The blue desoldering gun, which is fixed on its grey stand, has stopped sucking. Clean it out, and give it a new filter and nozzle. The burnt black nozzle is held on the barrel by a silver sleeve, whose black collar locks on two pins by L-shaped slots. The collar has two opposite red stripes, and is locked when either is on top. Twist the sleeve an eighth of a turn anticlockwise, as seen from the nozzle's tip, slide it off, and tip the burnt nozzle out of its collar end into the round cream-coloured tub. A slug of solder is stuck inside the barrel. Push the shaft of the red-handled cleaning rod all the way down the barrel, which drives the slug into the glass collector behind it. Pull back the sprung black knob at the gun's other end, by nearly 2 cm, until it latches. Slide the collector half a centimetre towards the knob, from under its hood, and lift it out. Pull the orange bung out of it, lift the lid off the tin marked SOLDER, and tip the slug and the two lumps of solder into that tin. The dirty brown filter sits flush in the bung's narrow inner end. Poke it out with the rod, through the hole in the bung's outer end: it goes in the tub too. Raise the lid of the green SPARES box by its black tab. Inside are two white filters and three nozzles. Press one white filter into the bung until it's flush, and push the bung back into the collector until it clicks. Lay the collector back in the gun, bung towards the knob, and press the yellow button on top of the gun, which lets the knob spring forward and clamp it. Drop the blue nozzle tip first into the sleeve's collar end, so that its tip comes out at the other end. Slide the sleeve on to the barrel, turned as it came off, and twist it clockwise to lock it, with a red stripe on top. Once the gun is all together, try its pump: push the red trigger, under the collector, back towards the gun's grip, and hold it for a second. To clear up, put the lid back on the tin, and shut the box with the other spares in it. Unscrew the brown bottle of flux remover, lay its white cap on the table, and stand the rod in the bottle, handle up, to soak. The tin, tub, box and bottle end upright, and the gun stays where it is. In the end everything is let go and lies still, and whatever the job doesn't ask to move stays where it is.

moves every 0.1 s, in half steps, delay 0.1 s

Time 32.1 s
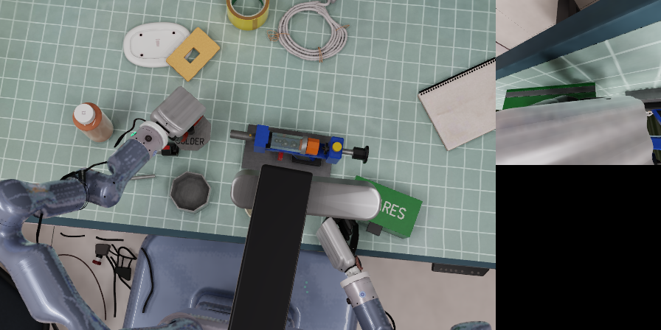C579 R557840284546561564419500559000e596770216 L468828335521596484557501582017e410730278

R513500505 L507534542502484500490
R512498485 L504534520502492500490
R512496462 L505530508
R513496454 L502526502
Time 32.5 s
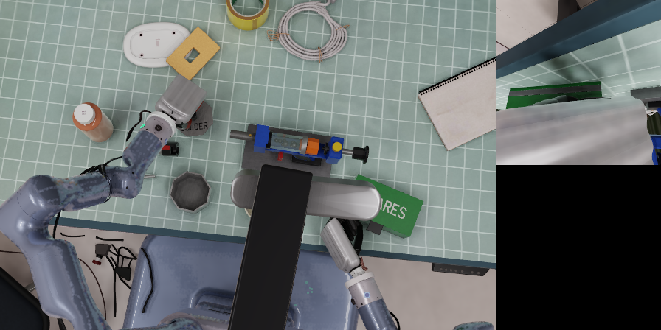C579 R559840282546561564419500559000e597769215 L469836342523597488548500588017e418738281

R518494458 L502522504
R526492465 L502510504
R529492471
R528492479
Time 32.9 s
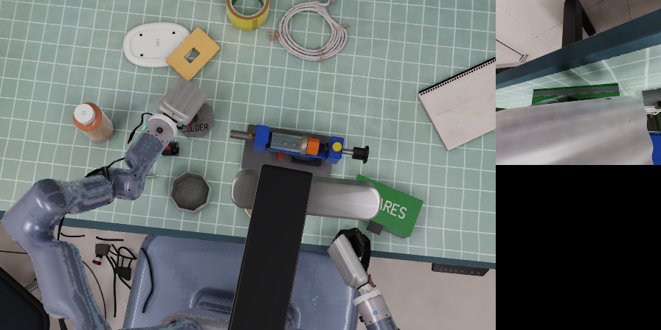C579 R564838274546561564419500559000e599767211 L469840343523597488548499588017e418742280

R524494481
R513498489
R504500496
hold
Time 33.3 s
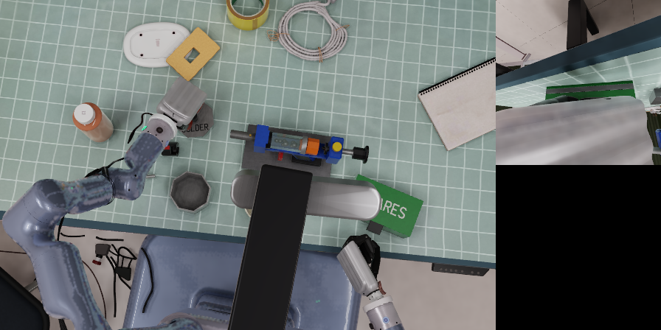C579 R568837271547561564419500559000e600766209 L469840343523597488548499588017e418742280

hold
R474506521 L500498500500500500525
R450510542 L500496500500500500525
R435510553 L500496500500500500515
R439510551 L500498500500500500505
